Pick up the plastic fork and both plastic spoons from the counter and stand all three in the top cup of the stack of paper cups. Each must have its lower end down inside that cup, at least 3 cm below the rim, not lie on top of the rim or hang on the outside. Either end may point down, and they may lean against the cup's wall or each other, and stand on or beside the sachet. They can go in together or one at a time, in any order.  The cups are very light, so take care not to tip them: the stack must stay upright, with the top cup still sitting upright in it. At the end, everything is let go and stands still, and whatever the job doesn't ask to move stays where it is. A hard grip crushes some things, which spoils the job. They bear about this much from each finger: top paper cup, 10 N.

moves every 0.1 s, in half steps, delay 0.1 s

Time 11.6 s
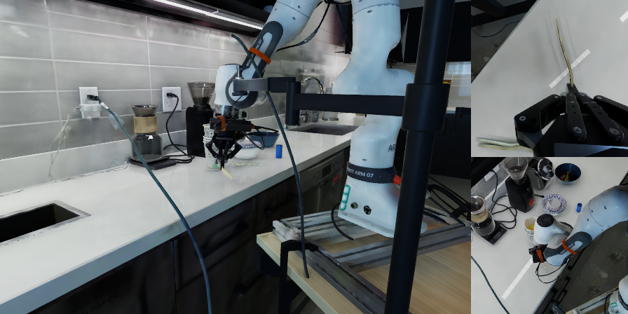C513 R487571518489599502402489485001e570428477

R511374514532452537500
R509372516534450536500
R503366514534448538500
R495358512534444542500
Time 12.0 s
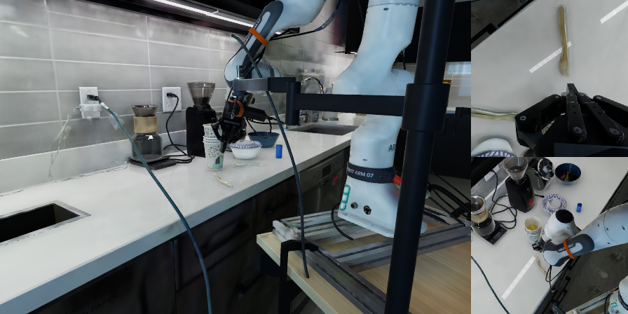C513 R488555519469595509411475463000e578424458

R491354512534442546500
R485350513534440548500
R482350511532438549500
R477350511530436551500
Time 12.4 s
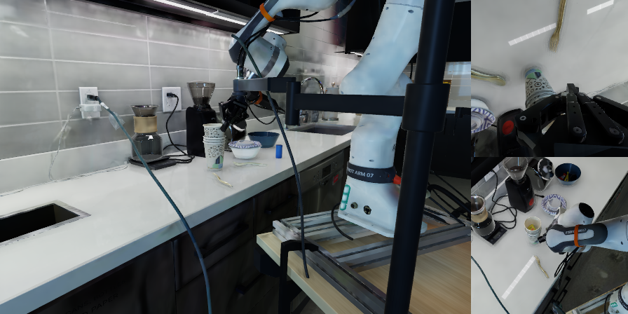C513 R488537523447584514429466438000e590423448

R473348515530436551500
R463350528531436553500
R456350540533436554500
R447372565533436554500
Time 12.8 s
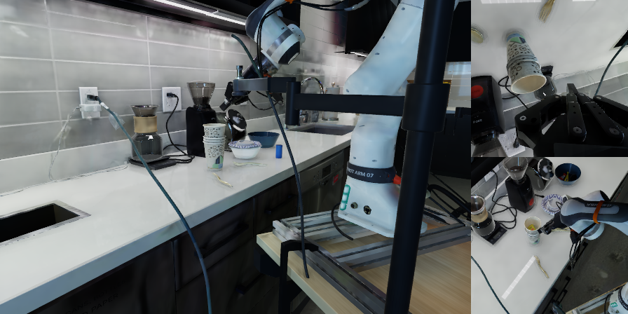C513 R488518526427568506459463416000e601423445

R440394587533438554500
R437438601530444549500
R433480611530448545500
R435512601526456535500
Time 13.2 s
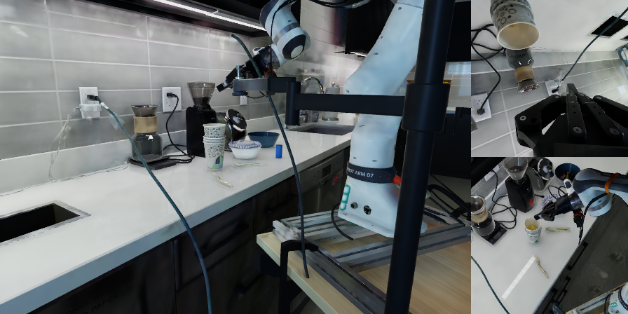C513 R484503534412547490494469405000e600423452

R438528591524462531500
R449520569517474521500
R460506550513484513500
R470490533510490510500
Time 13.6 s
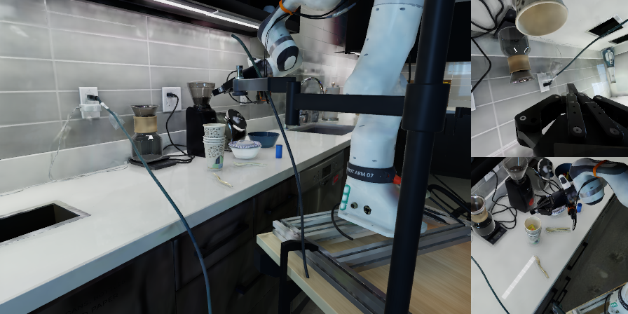C513 R479508544410537479512477404000e588423467

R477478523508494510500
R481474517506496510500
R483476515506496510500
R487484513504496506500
